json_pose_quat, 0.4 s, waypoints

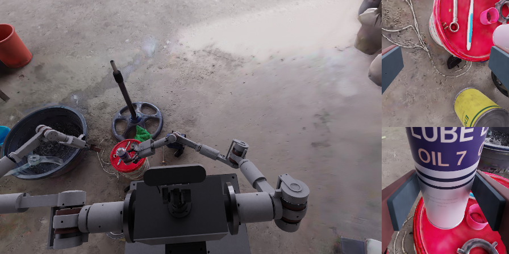R 389 329 342, -8 89 -45, 100 9 0, 51. L 421 498 396, 11 -32 -94, -31 -91 27, 77. Camera -132 -42 1502, 51 -1 -86, -6 -100 -2
{"right": {"position": [0.389, 0.329, 0.342], "rotation": [0.387, -0.574, -0.629, -0.353], "gripper": 0.051}, "left": {"position": [0.421, 0.498, 0.396], "rotation": [0.153, 0.974, -0.145, 0.079], "gripper": 0.077}}

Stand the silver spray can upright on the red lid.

{"right": {"position": [0.386, 0.329, 0.318], "rotation": [0.390, -0.574, -0.629, -0.351], "gripper": 0.034}, "left": {"position": [0.419, 0.496, 0.396], "rotation": [0.152, 0.974, -0.149, 0.082], "gripper": 0.078}}
